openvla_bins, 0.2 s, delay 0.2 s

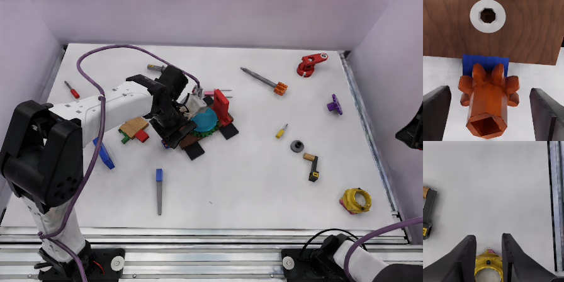R 438 -17 538, 3 -31 95, 100 7 -1, 18. L -129 -9 746, 16 31 94, 63 70 -34, 56. Camera 704, 3 -46 -89

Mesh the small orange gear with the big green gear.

128 128 128 128 128 128 56 128 128 129 128 128 128 151
